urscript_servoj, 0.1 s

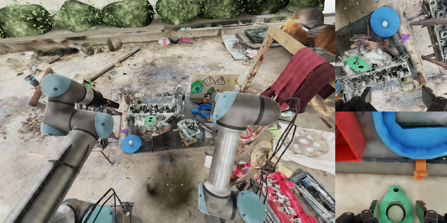R joints 72 -50 105 -197 -84 -7, 781 -387 94, 78 -14 -61, 16 99 -3, 65. L joints 75 -110 113 -124 -95 8, 480 285 376, 48 -23 -85, 42 91 0, 82. Camera -43 26 924, 63 -4 -77, -8 -100 -2
servoj([1.2585, -0.8797, 1.8317, -3.4302, -1.4685, -0.1156]) # right
rq_move(66) # right
servoj([1.3043, -1.9272, 1.9732, -2.1668, -1.6663, 0.1426]) # left
rq_move(15) # left

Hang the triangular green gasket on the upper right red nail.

servoj([1.2549, -0.8956, 1.8602, -3.4445, -1.4653, -0.1174]) # right
rq_move(31) # right
rq_move(17) # left
